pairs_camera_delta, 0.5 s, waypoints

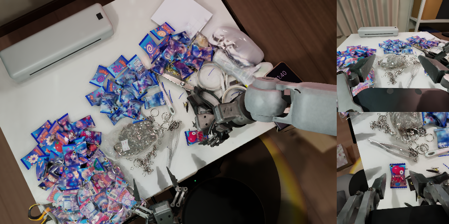R 86 64 1184, -46 32 83, -28 -94 21, 52. L -45 160 1058, -33 -82 46, 94 -34 7, 88. Camera 1214, 0 -22 -98

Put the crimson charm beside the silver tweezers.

R: position x=-1 y=+9 z=+39 rotation rx=+0.0 ry=+0.0 rz=-0.1 grip=-1
